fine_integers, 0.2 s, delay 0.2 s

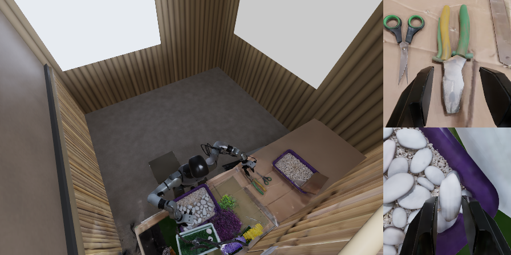R 263 -157 80, 34 35 -87, 82 -56 10, 21. L 121 447 73, 78 20 -60, 26 -97 2, 46. Camera 456 -201 1433, -55 22 -80, 38 93 0
26277,-15713,8008,-25547,-13858,-7250,2104,12114,44656,7278,-26937,-3662,-13610,4582

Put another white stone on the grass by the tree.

28767,-11753,15144,-25035,-11905,-9816,972,12137,44650,7307,-26922,-3635,-13628,4566
